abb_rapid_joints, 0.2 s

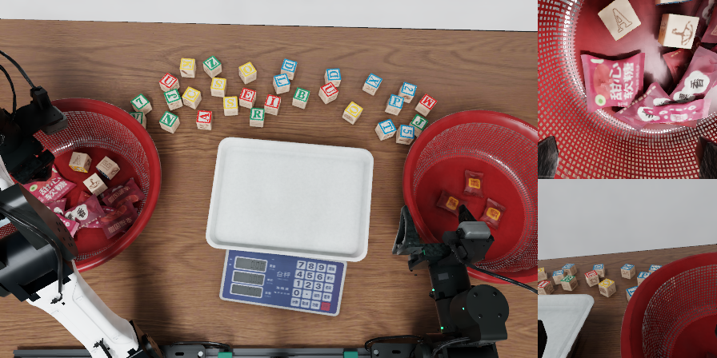R joints 3 0 2 -6 -1 6, 240 -237 186, 100 6 -7, 5 -99 -9, 100. L joints 31 122 115 -84 0 73, 343 462 148, -3 -1 -100, -66 -75 2, 82. Camera 27 70 913, 35 -4 -94, -1 -100 4
T_ROB_R: MoveAbsJ [2.9,0.3,1.6,-5.7,-1.4,5.5], vmax, fine, tool0;
T_ROB_R: g_MoveTo 100.4;
T_ROB_L: MoveAbsJ [30.8,122.0,114.8,-84.4,-0.5,73.0], vmax, fine, tool0;
T_ROB_L: g_MoveTo 82.0;

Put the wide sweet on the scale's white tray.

T_ROB_L: MoveAbsJ [31.5,121.5,113.8,-83.1,0.0,73.3], vmax, fine, tool0;
T_ROB_L: g_MoveTo 84.0;
